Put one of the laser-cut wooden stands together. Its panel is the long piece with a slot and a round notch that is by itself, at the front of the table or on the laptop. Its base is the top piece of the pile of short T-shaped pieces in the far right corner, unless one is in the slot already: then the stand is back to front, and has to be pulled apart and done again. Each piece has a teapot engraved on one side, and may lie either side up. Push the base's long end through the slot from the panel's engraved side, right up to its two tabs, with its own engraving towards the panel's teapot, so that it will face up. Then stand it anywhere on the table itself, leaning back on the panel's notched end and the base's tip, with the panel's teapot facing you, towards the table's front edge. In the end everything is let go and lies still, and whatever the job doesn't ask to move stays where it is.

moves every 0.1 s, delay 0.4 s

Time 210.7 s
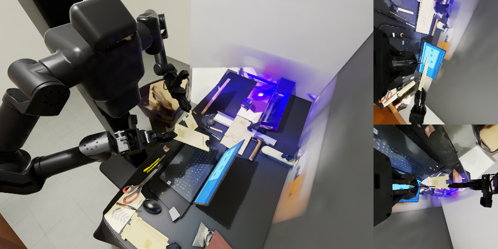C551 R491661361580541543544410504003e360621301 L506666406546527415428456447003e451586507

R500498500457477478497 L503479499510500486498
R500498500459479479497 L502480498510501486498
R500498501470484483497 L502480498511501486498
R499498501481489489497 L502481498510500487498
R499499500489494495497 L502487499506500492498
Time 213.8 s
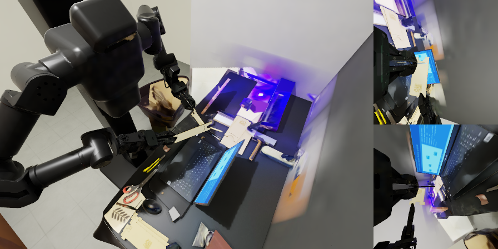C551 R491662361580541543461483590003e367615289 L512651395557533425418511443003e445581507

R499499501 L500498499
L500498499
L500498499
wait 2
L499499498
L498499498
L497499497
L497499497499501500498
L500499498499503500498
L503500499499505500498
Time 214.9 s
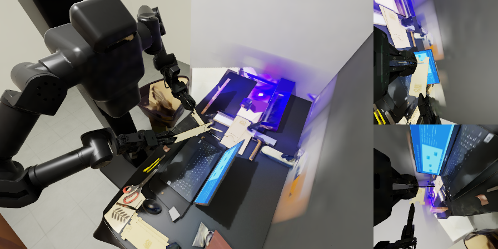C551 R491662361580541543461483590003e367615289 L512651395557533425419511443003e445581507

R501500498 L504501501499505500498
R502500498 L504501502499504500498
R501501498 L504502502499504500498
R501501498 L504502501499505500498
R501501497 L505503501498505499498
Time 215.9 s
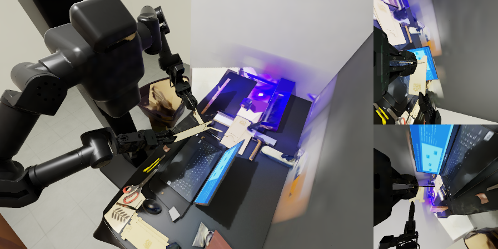C551 R491662362580541544460482590003e367615289 L514651395548529417412508452002e451582508

R501501498
R501501498
R501501497
R501501497
R501501497
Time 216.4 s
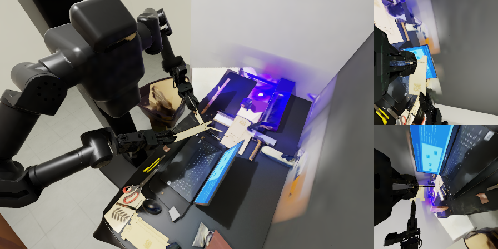C551 R491662362580541544460482590003e367615289 L516652394544525414410508456002e454585508

R501501497
R501501497
R501501497
R501501498
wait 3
L503504499497503499498
L506508496493505498498
L510509489494506499498
L511508484497507500498
L512505479498507500498
L511505478499507500498
L507502484500504500498
L506501487500504500498
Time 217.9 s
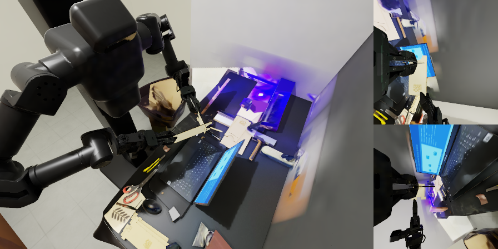C551 R491662361580541543460483590003e367615289 L518655392539519410408506462002e459592507

L505501487500505501498
L506502487500505501498
L503501491
L503501493500504501498
L502501493500505501498
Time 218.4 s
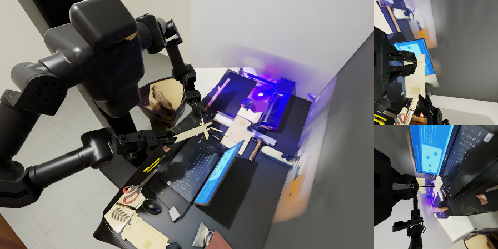C551 R491662361580541543460483590003e367615289 L523657384530518406405505470002e468598504

L503501493500506500498e510505496
L502501495500504500498
L503501495500506501498
L503501495500510502498
L503500496500507501498
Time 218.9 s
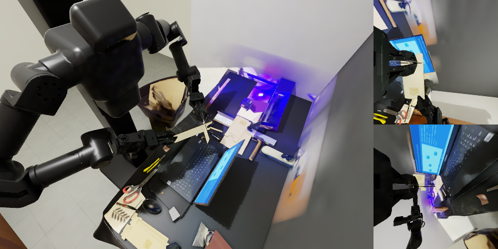C551 R491662361580541543460483590003e367615289 L524657380523518404403504477003e475600503

L502499498500508501498
R499500502 L501500500500513502498
L501499499500509501498
hold
hold
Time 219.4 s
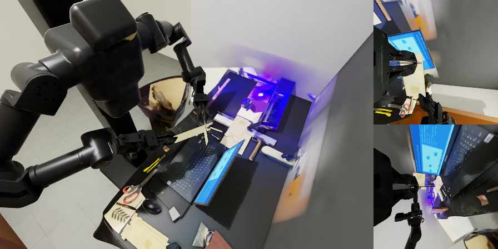C551 R491662361580541543461483590003e367615289 L526658378511519402401501489002e480601501

hold
L501499499500503500498
L501499499500505501498
L501499500500504500498
hold
R499500501500499500540
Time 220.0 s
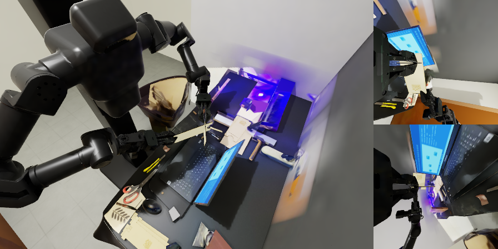C551 R491662361580541543461483590003e367615289 L526658378501519402400499499003e485601500

R499500501500500500540
R501501495499501500540
R502502495499501500522
R502502494499501500510
R502502494
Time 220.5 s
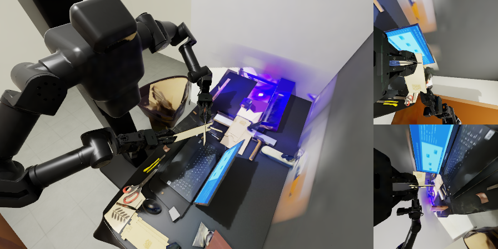C551 R490662362580541545459482589018e367615289 L526658378497519402400499503003e487601499

R502503493
R502503493
R502503493
R495499490
R489496486
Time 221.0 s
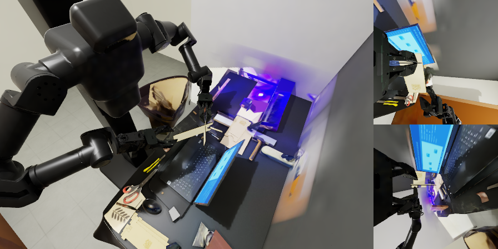C551 R490661363580540545459482589049e367614289 L526658378497519402400499503003e487601499

R484495484 L495506507498495506498
R483496484 L491511515496491512498
R483496485 L488518520496489515498
R484496485 L488517520495489515498
R490499489 L487516519495489515498
R497503492 L487517519495489515498
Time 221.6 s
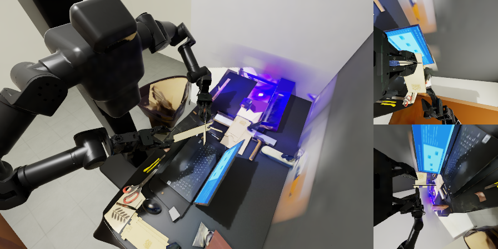C551 R486658360580540545459482589049e363609287 L526658379500516401400495499003e484602499

R501503494 L487517520495489515498
R501502494 L487517520495489515498
R501502494 L487516519495489515498
R501502494 L487516519496489515498
R502502494 L487516519496489515498
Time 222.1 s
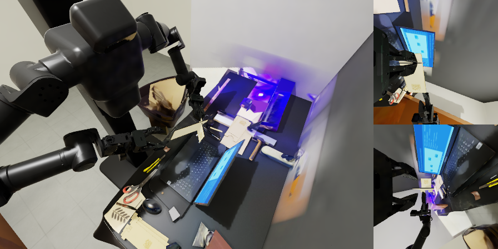C551 R480656357580540545459482589049e359601284 L520666389516509402406469482003e471605501

R502502494 L487516519495489515498e469502497
R501502495 L486516519495489515498e469502496
R501502496 L488516520495488515498
R501502496 L487516519495489515498
R501502496 L486517519495489515498
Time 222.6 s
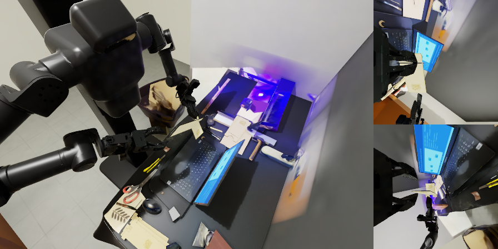C551 R480656357580540545459482589049e359601284 L515673398533506406422445470003e458607501

R501502496 L486517519495489515498
R501502496 L486516518495489515498
R501502497 L486516518495490515498
R500502498 L486515518495490514498
L486516519495489514498
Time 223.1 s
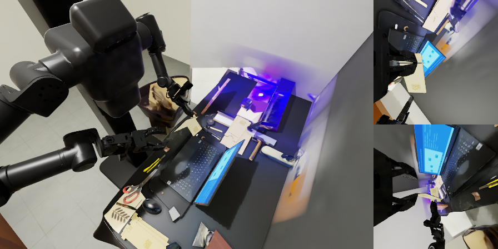C551 R481656357580540545459482589049e359601284 L511679407548507413443427463003e447607499

L485516519495489515498
L485516518495490515498
L486514517495490515498
L486514517495489515498
L486514518495489514498
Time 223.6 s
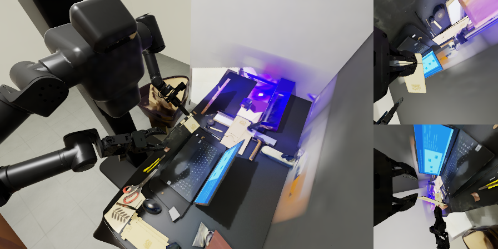C551 R481657356580541544460482590049e359601284 L506687417562512422470412462003e439605498

L487515517494489514498
L487516516494490514498
L488518514495490514498
L490519514495489514498e487498495
L491522511497493510498e490505492
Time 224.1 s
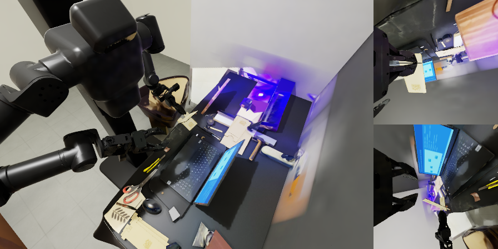C551 R481657356580541544460483590049e359601284 L499695427572524435504405469002e432602497

L493524510499497505498
L497526506
L499524501
L499521498
L499517498
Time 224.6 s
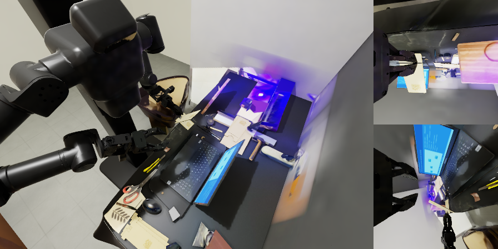C551 R481657356580541544460483590049e359601284 L494705434575535444527406479003e429602495

L499514498
L499511498
L499508497
L498507498
L498507498
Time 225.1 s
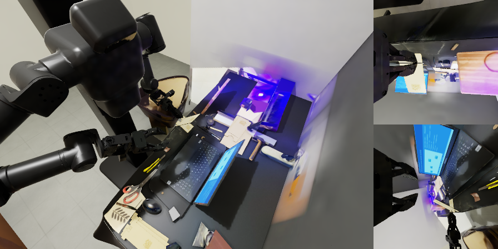C551 R481657356580541544460483590049e359601284 L494715436576535445528406479003e430609491

L498508498
L499507497
L499505498
L498502498
L498501498
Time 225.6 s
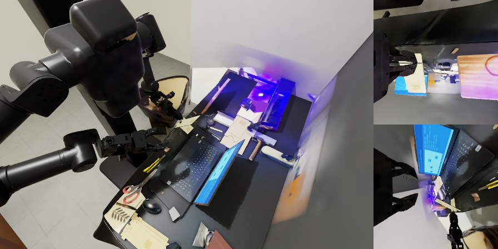C551 R481657356580541544460483590049e359601284 L494719436576535445528406479003e431613489

L498500498
L498500498
L498500498
L498500498
L498500498
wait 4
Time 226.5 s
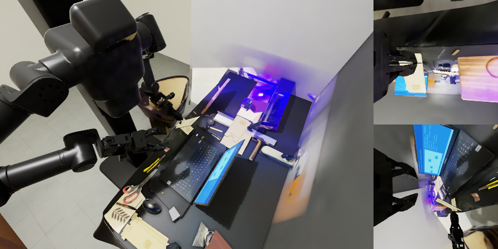C551 R481657356580541544460483590049e359601284 L494721436576535445528406479003e432614488

hold
L500503500
L500505500
L501505500
L501505500
L500506500
L500505500
L501503500500500499514
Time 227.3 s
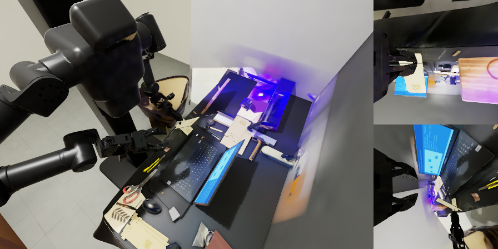C551 R481657356580541544460483590049e359601284 L493722435575535445529406480003e432615487

L501501501500500499508
L500501500500500500506
hold
hold
hold
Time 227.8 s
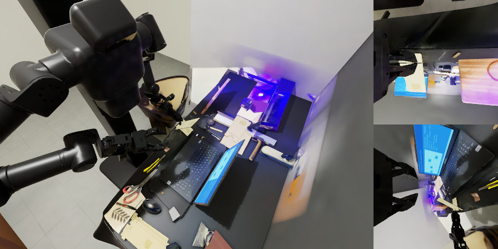C551 R481657356580541544460483590049e359601284 L494723435576534445528406480006e432617486

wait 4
L491497507
L483492514
L478491517
L482492514
L487493511
L493496507
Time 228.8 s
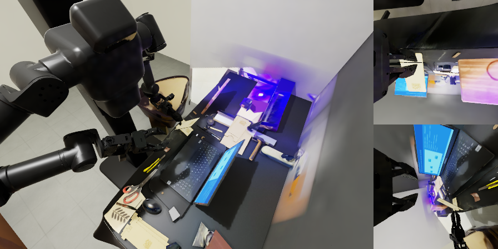C551 R481657356580541544460483590049e359601284 L492722436576534444528406480010e432616487

L494496506
L494496506
L492496506
L494497505
L494497505
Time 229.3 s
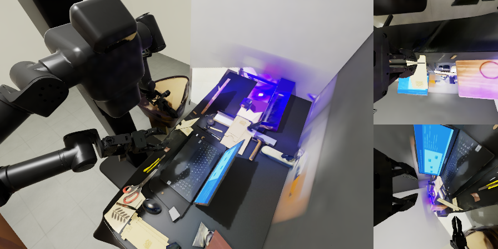C551 R481657356580541544460483590049e359601284 L485720441576535445528406480010e429612488

L495497505
L494497506
L496497505
L498499503
hold
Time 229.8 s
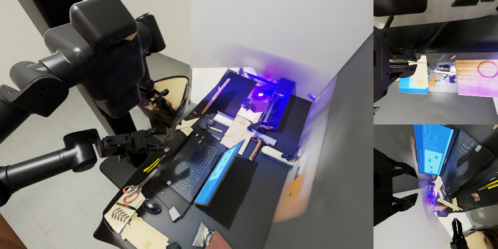C551 R481657356580541544460483590049e359601284 L482718443576534445528406480010e428610489

Le504499503
Le504499503
hold
hold
L501498500
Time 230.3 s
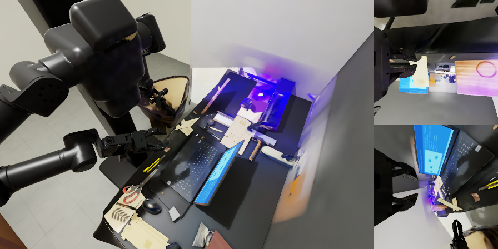C551 R481657356580541544460483590049e359601284 L480718445576535445528406480010e428610489

hold
hold
hold
hold
hold
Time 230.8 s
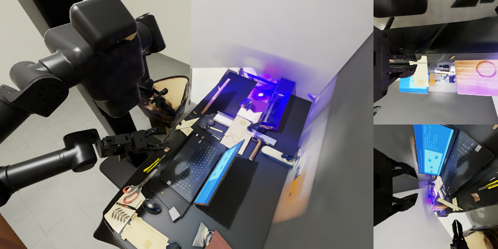C551 R481657356580541544460483590049e359601284 L480718445576535445528406480010e429610490

hold
hold
hold
hold
hold
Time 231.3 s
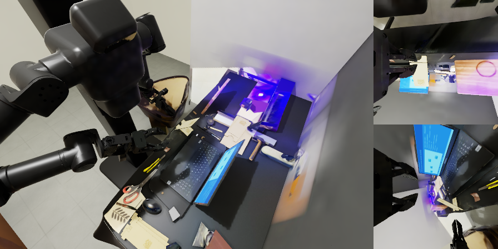C551 R481657356580541544460483590049e359601284 L480717445576535445528406480010e429610490

hold
hold
hold
hold
hold
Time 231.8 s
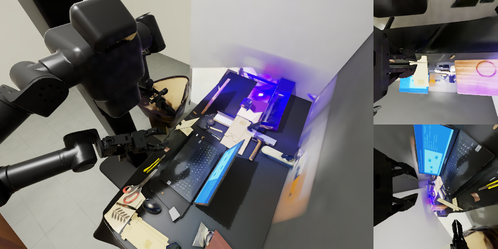C551 R481657356580541544460483590049e359601284 L480717445576535445528406480010e429609490

done
